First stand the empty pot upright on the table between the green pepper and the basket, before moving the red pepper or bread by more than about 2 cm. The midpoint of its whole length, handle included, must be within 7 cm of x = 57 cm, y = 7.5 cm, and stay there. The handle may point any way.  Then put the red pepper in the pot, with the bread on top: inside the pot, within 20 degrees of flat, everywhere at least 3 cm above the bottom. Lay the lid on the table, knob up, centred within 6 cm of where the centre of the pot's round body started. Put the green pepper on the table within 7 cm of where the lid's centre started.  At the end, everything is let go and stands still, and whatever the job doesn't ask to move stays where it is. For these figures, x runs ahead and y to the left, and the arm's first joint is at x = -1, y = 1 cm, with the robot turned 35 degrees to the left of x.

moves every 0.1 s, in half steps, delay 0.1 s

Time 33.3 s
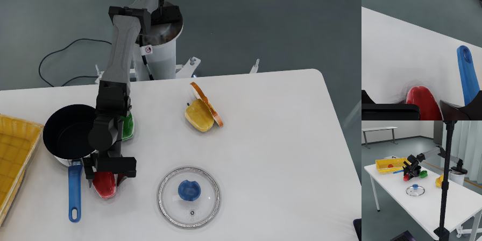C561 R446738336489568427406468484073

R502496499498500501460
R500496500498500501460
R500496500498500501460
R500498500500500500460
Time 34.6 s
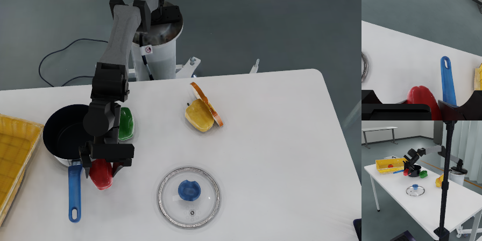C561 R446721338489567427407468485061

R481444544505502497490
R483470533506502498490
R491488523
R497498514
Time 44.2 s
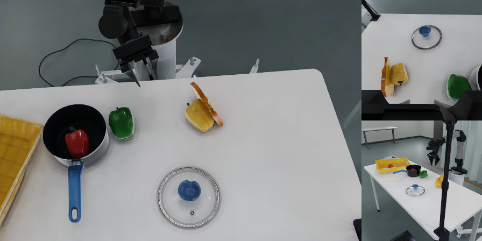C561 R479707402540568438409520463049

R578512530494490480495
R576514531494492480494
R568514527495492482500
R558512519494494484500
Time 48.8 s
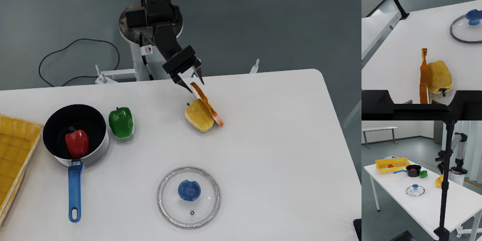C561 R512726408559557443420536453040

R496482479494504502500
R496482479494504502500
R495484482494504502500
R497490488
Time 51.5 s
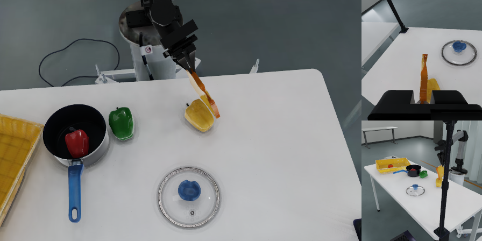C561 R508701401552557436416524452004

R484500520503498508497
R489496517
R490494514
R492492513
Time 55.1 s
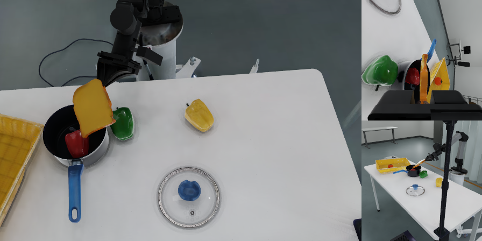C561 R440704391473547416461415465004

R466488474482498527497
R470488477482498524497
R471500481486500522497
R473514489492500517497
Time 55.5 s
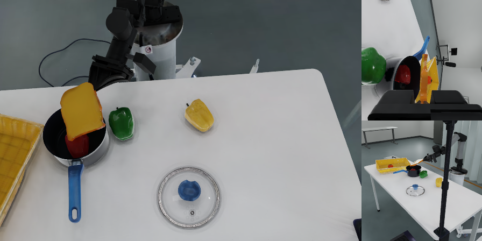C561 R434703388469537412473408471004

R479514490494500516497
R480510492493500514497
R483510492493500514497
R483514492494500513497
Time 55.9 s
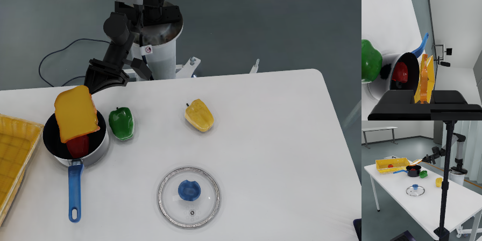C561 R431705387466532412479406473004

R486512493495500511497
R489510495496500508497
R494506499
R499508498
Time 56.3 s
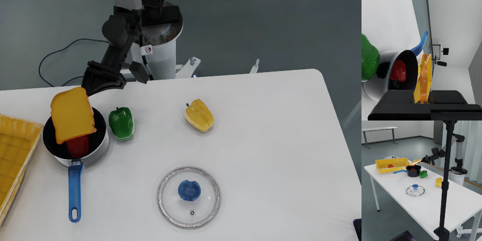C561 R429705387465529411483405475004

R499512498
R499514498
R500514500
R498508501
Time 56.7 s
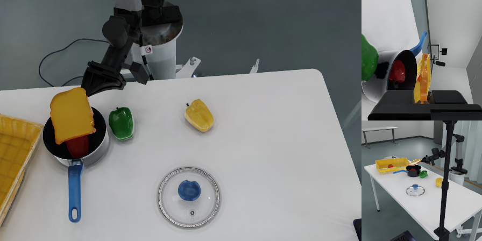C561 R429706386465528411484404476004

hold
hold
hold
hold
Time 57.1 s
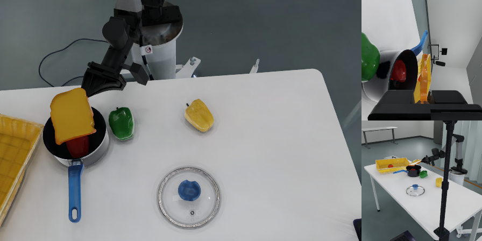C561 R429706387464528411485404476004

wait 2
R497524499
R494546499
R494560499
R499558498
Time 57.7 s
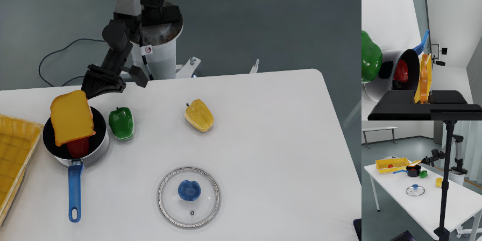C561 R428711387464529411484404475004

R499532488
R497510481491498501497
R497508478494498499497
R495508477
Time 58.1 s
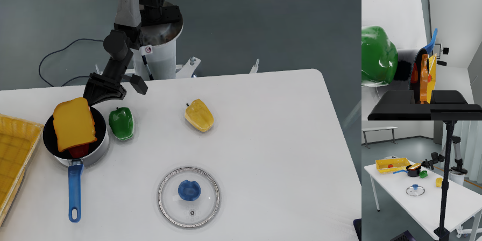C561 R427718386464529411485404475004

R493504476
R493500478
R493496483
R496492486
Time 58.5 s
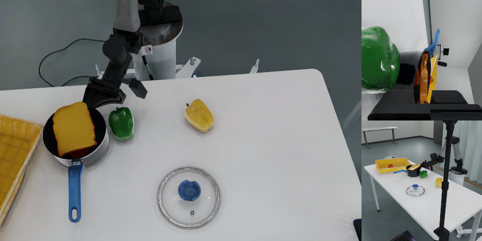C561 R427720384464529411485404474004

R498486487497500499514
R497480485497500499512
R497478485496500498527
R499490491502500496513
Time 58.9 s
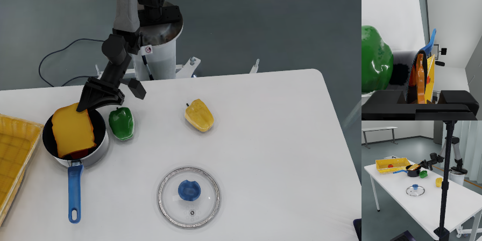C561 R426718383464526411487404477020

R505484504504500495509
R510484519508500494500
R517474532506500494500
R520462542
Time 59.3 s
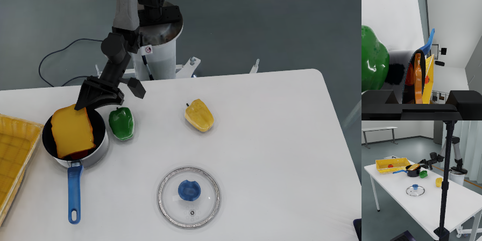C561 R426715383464527411486404477032

R523470538
R519484528
R515496523505500497500
R515502523507500496500
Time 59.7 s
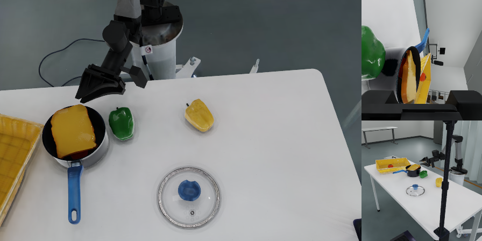C561 R427710388464525410486403478032

R515498523505500497500
R515492523
R513490516
R511492512
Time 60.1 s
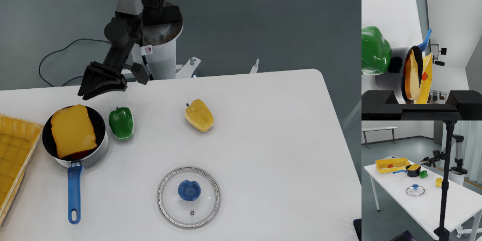C561 R428711391464527411486404477032

R507496507
R509496506
R507496507
R507496507
R506496506
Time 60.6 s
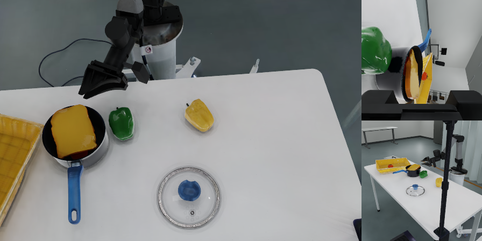C561 R429710392464527411486404476032

R505500504
R502504503
R501504502
hold
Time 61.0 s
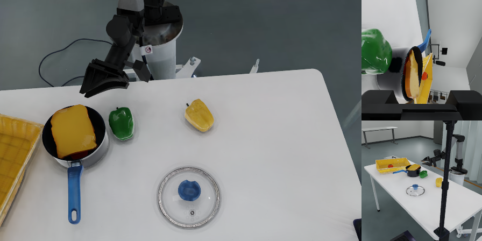C561 R430710392464528411485404476032

hold
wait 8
R492496488514500493484
R486496476530500487484
R481494464543500481495
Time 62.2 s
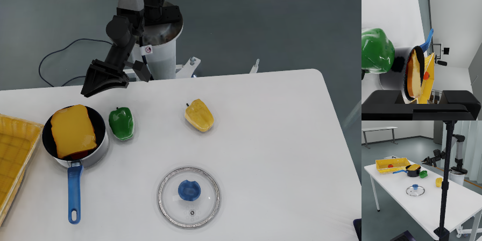C561 R430711392464532412484405472015

R480500463548498478506
R479530476557498474500
R483566485568498469500
R488596489574498467500
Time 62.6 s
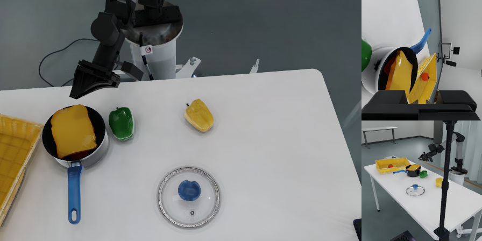C561 R425700383466545418477411460016

R491602494576498466500
R499606510574498467500
R504604521572498467500
R508600531554498474500
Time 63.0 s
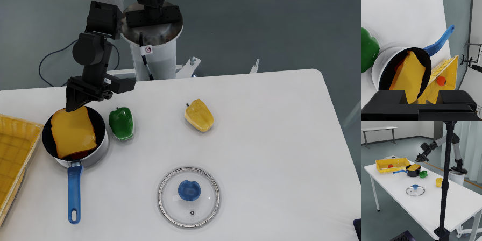C561 R423708377473571435468430436016

R509598532537498480500
R508588531524500486500
R505578518515500490500
R501570509512500492500
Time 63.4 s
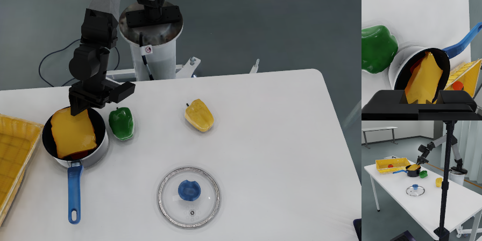C561 R424716380478582447464443426016

R499566503507500493500
R498556501506500494500
R498556501506500494500
R498552501507500493500
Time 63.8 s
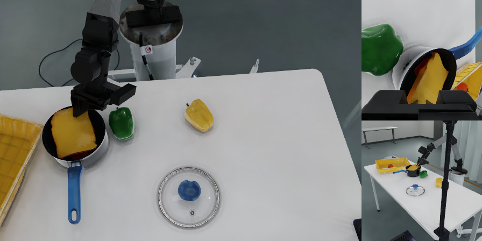C561 R424719381479583448464444425016

R498548501507500493500
R498526501507500493500
R498502501506500494500
R499482503506500494500
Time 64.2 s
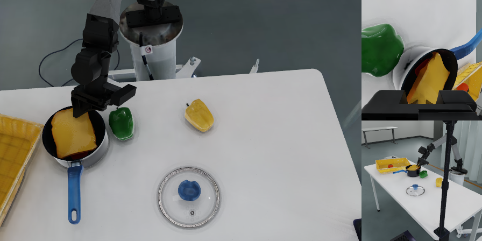C561 R424720381479583449463444425016

R501464504504502492500
R508454512501508487511
R515450523496514483511
R523456535493518478518
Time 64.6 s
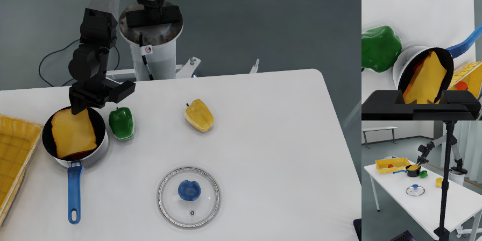C561 R424715382480584450461447425024

R524460537490520478511
R525470534491518479507
R519492526496514483500
R518506524501510483512
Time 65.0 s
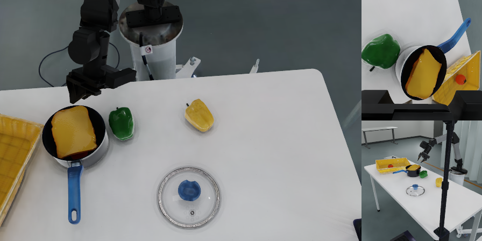C561 R427707387481582447450445433040

R519510521502510484512
R519506521500508486507
R518498519498508487500
R517494518497508488500
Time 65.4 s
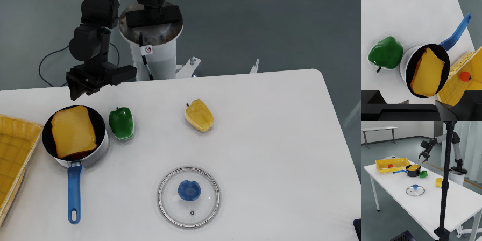C561 R429707390482583448444448436052

R517494518497508488500
R515498516499506488500
R512502511501504490500
R510506508500502493500
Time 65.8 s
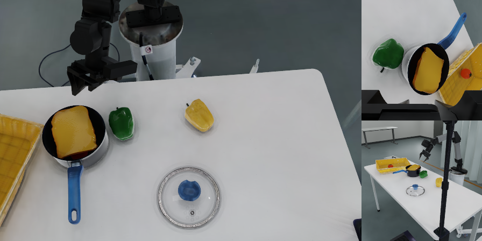C561 R430706392482583447440448440052

R508506504500500493500
R508506504
R507504500
R507502500
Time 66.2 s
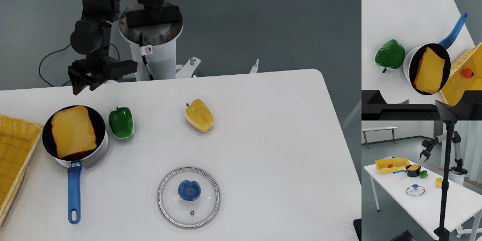C561 R431706392483583447438449440052

R504502502
hold
hold
hold
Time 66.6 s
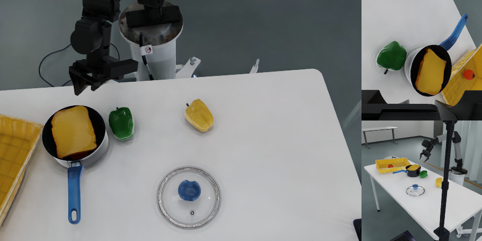C561 R431706392485583447438450440052

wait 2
R488510489507500500490
R477518479512500497490
R467524464517500496489
R458534458520500494494
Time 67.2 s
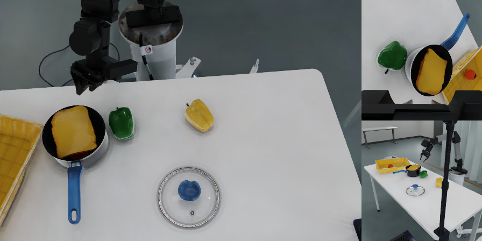C561 R431706391486585449437452439038

R451548455527500494478
R449556455532498491486
R456552462531496492491
R474556486524496493509
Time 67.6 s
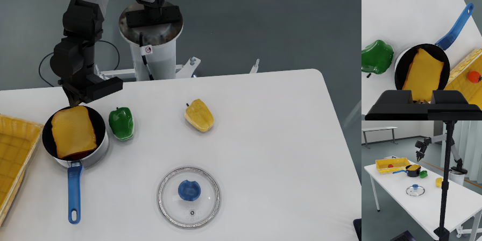C561 R423710382488589457435460436012

R494556509518496495500
R503554512514496496500
R501556504509496499500
R498548497
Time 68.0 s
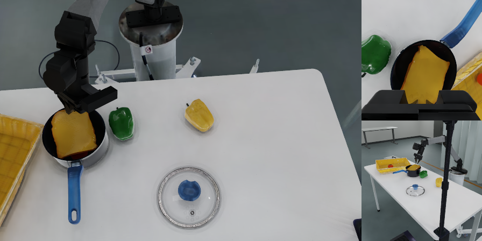C561 R421716382491593464434467433016

R494542487
R492532481
R491530479495498503500
R492532481
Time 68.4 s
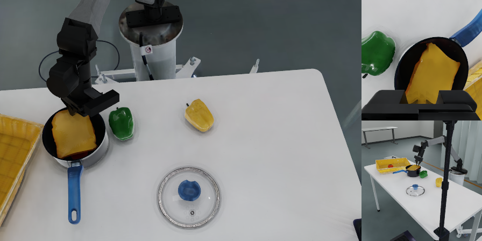C561 R422721384492594467434470431016

R492530481
R492528481495498503500
R491526479495498503500
R491520479495498503500
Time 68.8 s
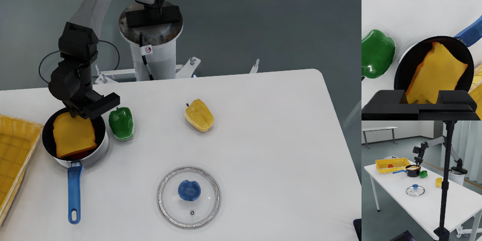C561 R422724384492594467434470431016

R491516479495498503500
R492514481495498503500
R492514481
R492492484
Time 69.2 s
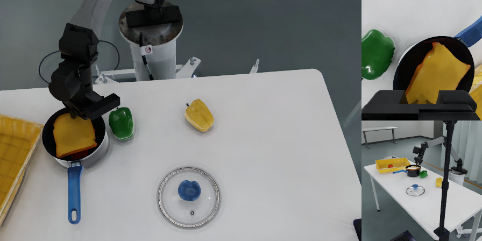C561 R422724383491594467434470432016

R492466484
R496446491
R499432496497500499500
R517444518498508494512
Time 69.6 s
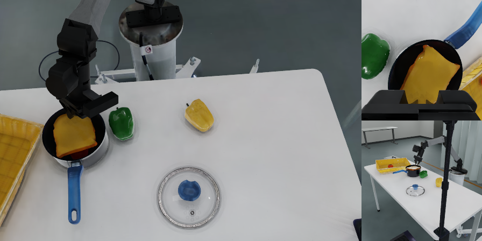C561 R421718381490592462434465433016

R533456538498514487512
R542462549496520483518
R545456549493522483510
R540456538490522485507
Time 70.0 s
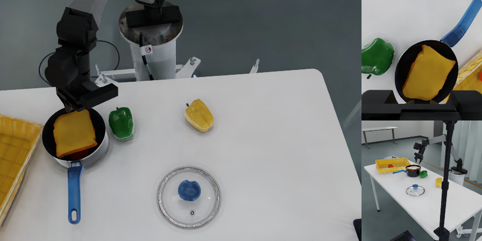C561 R423714385492592461429467437037

R528468524491516489500
R525480517493514490512
R522484512493512493512
R521482510493512493506
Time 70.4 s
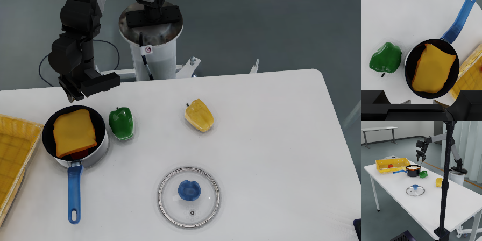C561 R428711390493591460422470445054

R521476510491510494500
R519470507489510495500
R517470508489510495500
R517472508489508495500
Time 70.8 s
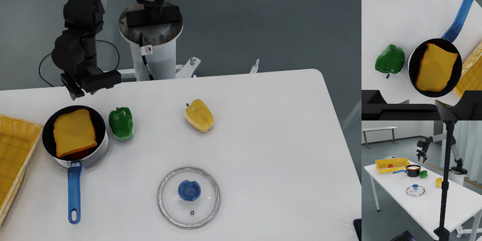C561 R430710392494591458419471449052

R515478504491506497500
R510482501493504497500
R508484497
R505486497
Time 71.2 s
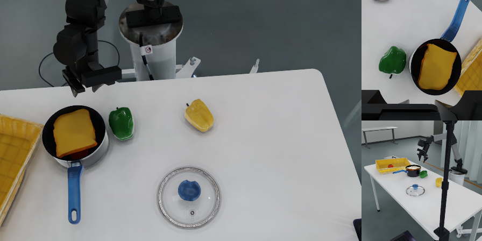C561 R431708393494590457417471452052

R505486497
R505486497
R505486497
R503486498
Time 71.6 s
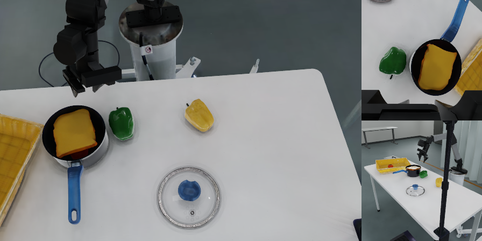C561 R431708393494590456417472452052

R502488499
R499492498
R499496498
hold
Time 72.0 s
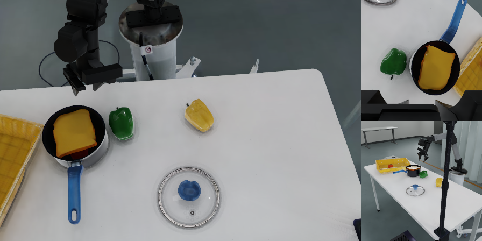C561 R432707393494589455417471453052

hold
R521502481495502496500
R545506463489504491500
R565510450484506487500
R575516443482506483500
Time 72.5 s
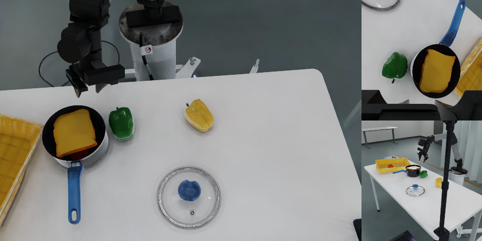C561 R436706390496588452416471454052

R572524445483508482505
R567530449485510481505
R567534449487512480506
R566538447487512480500
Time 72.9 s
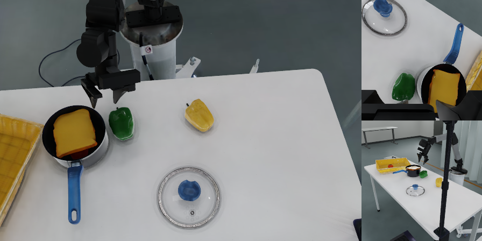C561 R448706381501582443413472459057

R567544446488512479500
R570550446490510481500
R569556445491510479500
R567562446491510479500
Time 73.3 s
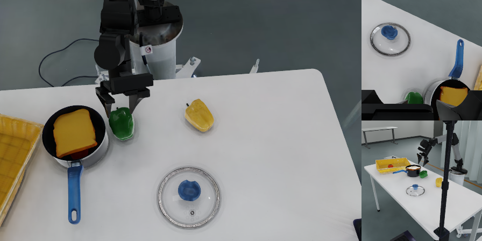C561 R459706372506575434410476465059

R567562446491510479506
R566562447491512479506
R566560444491512479505
R566558444492512481500
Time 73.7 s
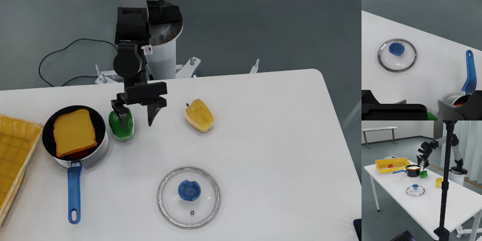C561 R471709364511568427406482469065

R564560445491512482500
R562558445491512482500
R562552442489512483506
R558552440489514483506
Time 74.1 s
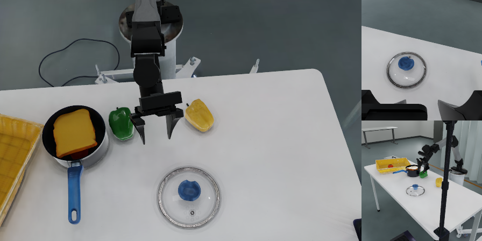C561 R484712356516561422404490472066

R555550442488514486500
R537540451491514489500
R528530455489512491500
R522524457490512492500
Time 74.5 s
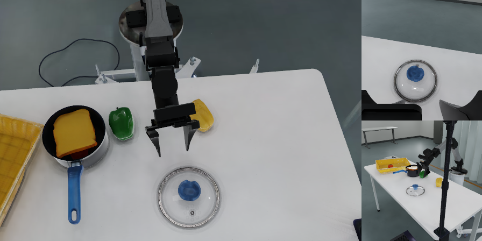C561 R495717350518555419403496475071

R520526458491510494500
R517532465494510494500
R511538473498510497500
R512540478501508497500
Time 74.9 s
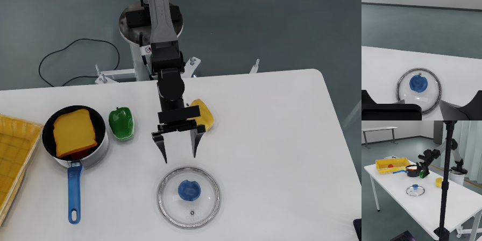C561 R499716345518549415402499478071

R510540479501508497500
R507538478502508499500
R506540479502508499500
R507540481502506499500
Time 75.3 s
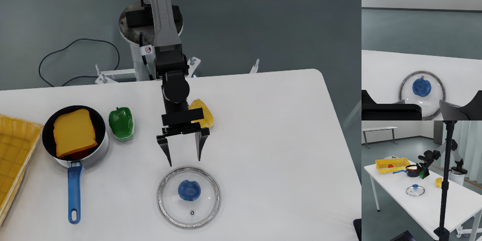C561 R502716342518547413402501480071

R503542486503506501500
R498542489504506502500
R494540492504506502500
R493540493504504502500
